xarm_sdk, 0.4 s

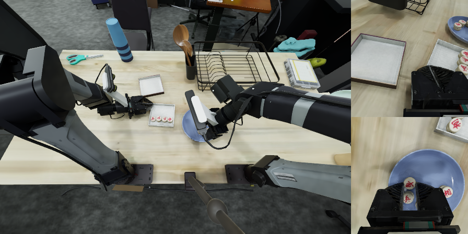R 170 -56 38, -10 39 -92, 96 27 1, 24. L 308 178 31, 31 -90 -30, -92 -36 12, 0. Camera 21 65 525, 40 -1 -92, 0 -100 2
right.set_servo_cartesian([170.2, -55.7, 38.2, 179.5, -23.5, 105.6])
right.set_gripper_position(216)
left.set_servo_cartesian([308.0, 178.0, 30.6, 158.2, -70.9, -47.9])
left.set_gripper_position(0)

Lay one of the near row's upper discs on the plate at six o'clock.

right.set_servo_cartesian([166.0, -58.7, 27.2, 181.3, -22.9, 104.9])
right.set_gripper_position(148)
left.set_servo_cartesian([303.9, 178.9, 24.9, 157.1, -69.2, -46.9])
